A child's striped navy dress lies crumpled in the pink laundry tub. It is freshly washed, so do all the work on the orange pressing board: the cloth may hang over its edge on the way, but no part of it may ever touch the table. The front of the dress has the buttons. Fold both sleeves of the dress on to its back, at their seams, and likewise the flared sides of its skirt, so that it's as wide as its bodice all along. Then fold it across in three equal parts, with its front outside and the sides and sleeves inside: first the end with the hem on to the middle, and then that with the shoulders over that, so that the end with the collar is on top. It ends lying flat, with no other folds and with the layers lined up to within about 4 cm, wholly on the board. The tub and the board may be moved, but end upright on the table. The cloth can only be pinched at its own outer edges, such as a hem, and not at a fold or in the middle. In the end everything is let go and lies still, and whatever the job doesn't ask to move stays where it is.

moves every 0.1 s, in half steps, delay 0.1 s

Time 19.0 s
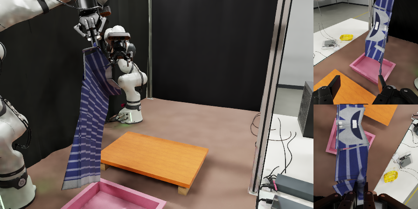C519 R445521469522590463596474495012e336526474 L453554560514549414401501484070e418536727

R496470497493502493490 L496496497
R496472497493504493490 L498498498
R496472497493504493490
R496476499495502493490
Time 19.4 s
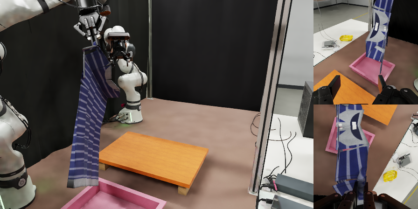C519 R445520469523589462596473496012e337526474 L452554560514549414401500484070e418536727

R496484499
R498492498
R498498498
hold
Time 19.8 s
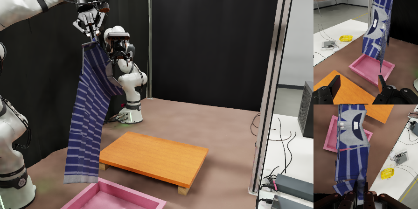C519 R444517469525588460596471496012e337526474 L452554560514548414401500484070e418536727

hold
hold
hold
hold
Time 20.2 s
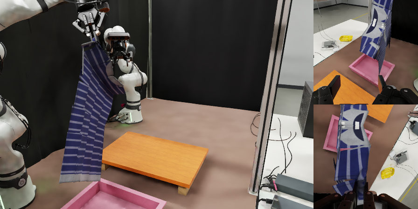C519 R444517468525588460596471496012e337526474 L452554560514548414401500484070e418536727

hold
hold
hold
hold
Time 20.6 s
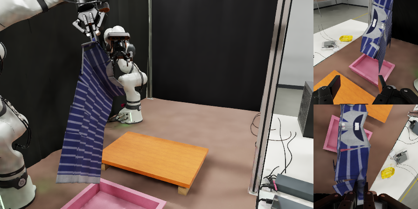C519 R444517469525588460596471495012e337526474 L453554560514548414401500484070e418536727

hold
hold
hold
hold
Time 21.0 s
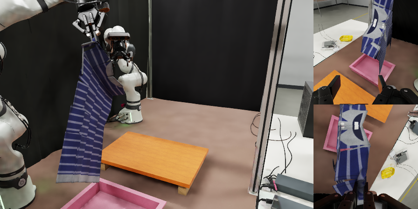C519 R444517469525588460596471495012e337526474 L453554560514548414401500484070e418536727

hold
hold
hold
hold
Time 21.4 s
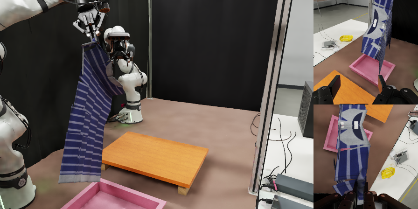C519 R444517468525588460596471495012e337526474 L453554560514548414401500484070e418536727

hold
hold
hold
hold
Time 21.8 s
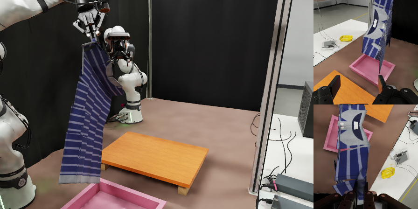C519 R444517468525588460596471495012e337526474 L453554560514548414401500484070e418536727

hold
hold
hold
hold
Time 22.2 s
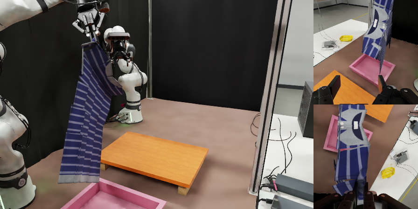C519 R444517469525588460596471495012e336526474 L453554560514548414401500484070e418536727

hold
hold
hold
hold
hold
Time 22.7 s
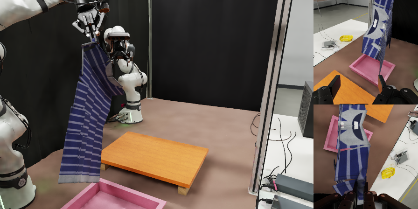C519 R444517469525588460596471495012e336526474 L453554560514548414401500484070e418536727

hold
hold
hold
hold
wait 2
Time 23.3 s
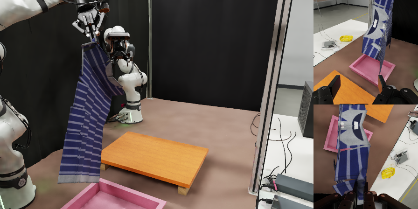C519 R444517469525588460596471495012e336526474 L453554560514548414401500484070e418536727

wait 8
R500498498498500490490
R500498500495500479490
R496498499494500473490
R488500498493502469490
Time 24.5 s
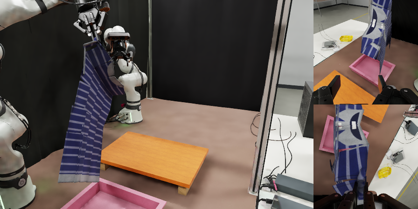C519 R446516469530586459594465496012e333526475 L453554560514548414401500484070e418536727

R484504496491502466490
R484506496489502466490
R485508494489500466490
R485508492487502466490
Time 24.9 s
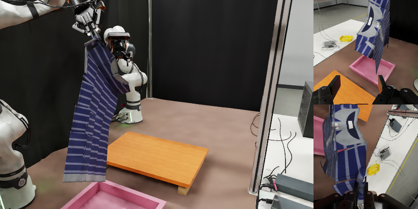C519 R446515470544579457586450496012e321528475 L453554560514548414401500484070e418536727

R486506488487502466490
R488504488485502465490
R489504490485500463490
R489502490485500463490
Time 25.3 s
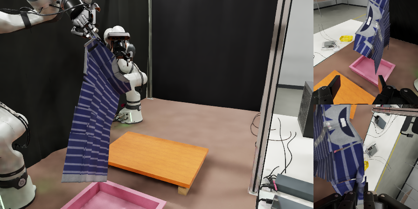C519 R445515470557568454576435498012e308532476 L453554560514548414401500484070e418536727

R489502492487500464490
R489502492487500466490
R489500492487500466490
R491500493485500465490
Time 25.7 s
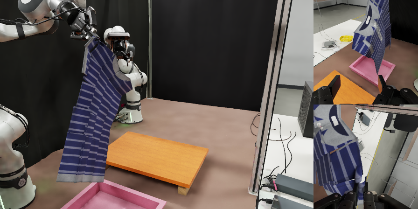C519 R445514470568555451563422501012e298538476 L453554560514548414401500484070e418536727

R491498495485502463490
R491498495487502464490
R489496492487502464490
R489494492485502463490
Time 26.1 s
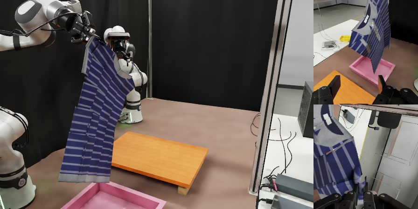C519 R445514470577539450548412504012e291543477 L453554560514548414401500484070e418536727

R489494492485502463490
R489494494485504463490
R488494496485504463490
R488492498485504463490
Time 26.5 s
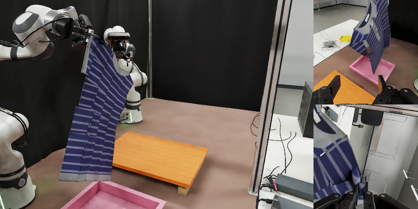C519 R445514469583523449531405508012e285549481 L453554560514548414401500484070e418536727

R488492498485504463490
R486492498485506463490
R488492498488506474490
R488494498490506484490
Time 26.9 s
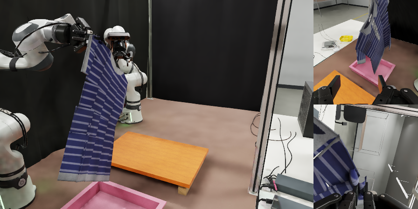C519 R445513469585506448514402511012e282554488 L453554560514548414401500484070e418536727

R490492500491504493490
R492488501492502497490
R495488503492502499490
R498488502494502499490
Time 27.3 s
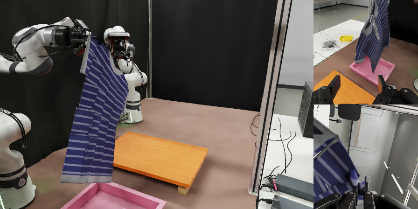C519 R443514469585501447510401513012e281557493 L453554560514548414401500484070e418536727

R498490502
R500492502
R500494502
R500494502
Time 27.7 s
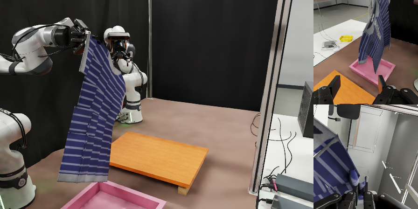C519 R443513469584500446510402515012e281557493 L453554560514548414401500484070e418536727

R502496502
hold
hold
hold
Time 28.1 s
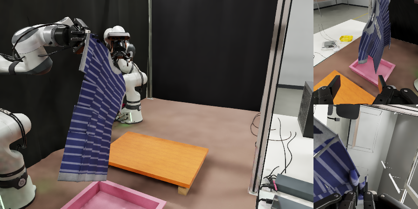C519 R443512469584499446509402516012e281557493 L453554560514548414401500484070e418536727

hold
hold
hold
hold
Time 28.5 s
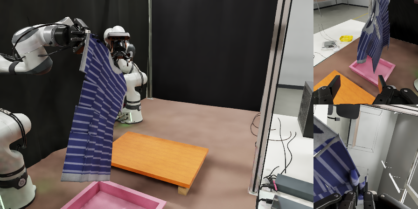C519 R443512469584499446509402515012e281557493 L453554560514548414401500484070e418536727

hold
hold
hold
hold
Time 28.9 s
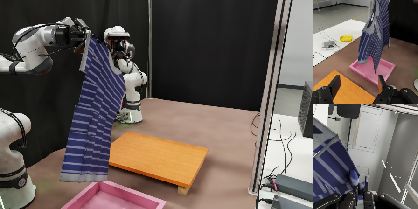C519 R443512469584500446510402515012e281557493 L453554560514548414401500484070e418536727

hold
hold
hold
hold
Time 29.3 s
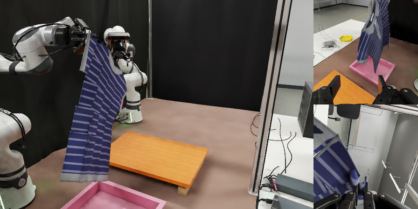C519 R443512469584500446510402515012e281557492 L453554560514548414401500484070e418536727

hold
hold
hold
hold
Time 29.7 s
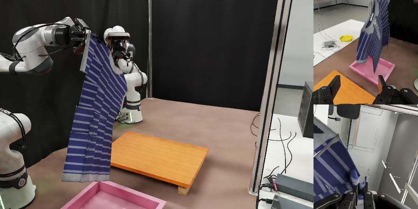C519 R443512469584500446510402515012e281557492 L453554560514548414401500484070e418536727

hold
hold
hold
hold
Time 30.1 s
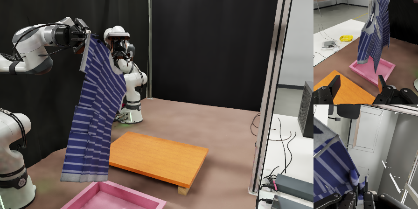C519 R443512469584500446510402515012e281557492 L453554560514548414401500484070e418536727

hold
hold
hold
hold
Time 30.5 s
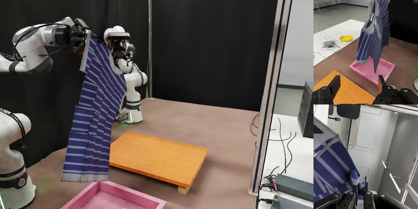C519 R443512469584500446510402515012e281557492 L453554560514548414401500484070e418536727

hold
hold
hold
hold
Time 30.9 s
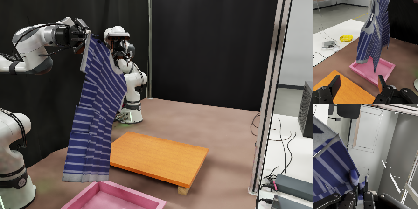C519 R443512469584500446510402515012e281557492 L453554560514548414401500484070e418536727

hold
hold
hold
hold
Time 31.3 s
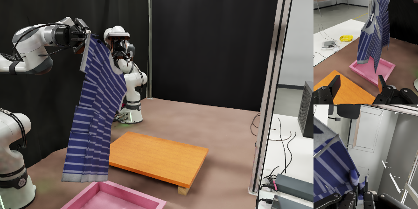C519 R443512469584500446510402515012e281557492 L453554560514548414401500484070e418536727

hold
hold
hold
hold
hold
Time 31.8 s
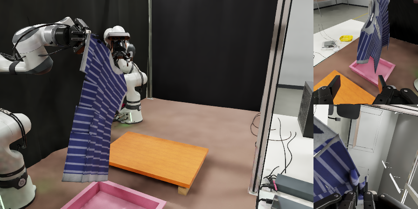C519 R443512469584500446510402515012e281557492 L453554560514548414401500484070e419535727

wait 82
L515508482498516500500
L530516464498530500500
L543526446496544501500
L550536427495552503500
L550546413495556503500
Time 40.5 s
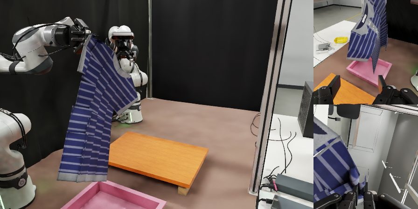C519 R443512469584500446510402515012e281557492 L458554558501548412400499499070e431531725

L547548406496556499500
L541548407494556499500
L538540411494556497500
L538538413492554497500
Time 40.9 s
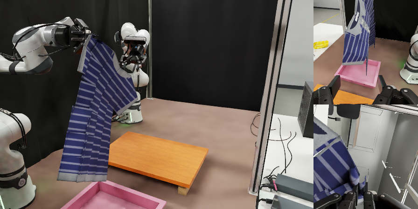C519 R443512469584500446510402515012e281557492 L467559548476546415403497525070e449526715

L540538413492554497500
L542540411492554497500
L543544407492552497500
L547548404492552499500
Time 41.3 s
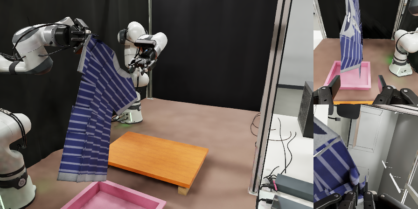C519 R443512469584500446510402515012e281557492 L473561542456545422412497548070e456525702

L549552402492552499500
L549552404492548499500
L546552408492544497500
L537548415494538497500
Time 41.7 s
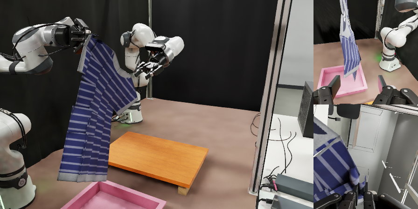C519 R443512469584500446510402515012e281557492 L480565534438543434427498568070e464529684

L523540431494526497500
L518536438494522499500
L512532447494518499500
L509532453494518499500
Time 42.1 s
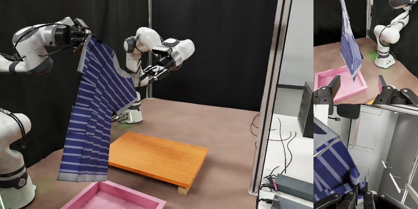C519 R443512469584500446510402515012e281557492 L485567528430542443436499577070e470536670

L511534455494516499500
L509536455494516499500
L509536455496516499500
L507536455496514501500
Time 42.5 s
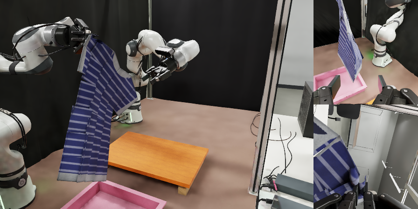C519 R443512469584500446510402515012e281557492 L487568526426542448442499582070e474541663

L505534456496512501500
L500534462496508501500
L495530467496506501500
L490528470496504501500
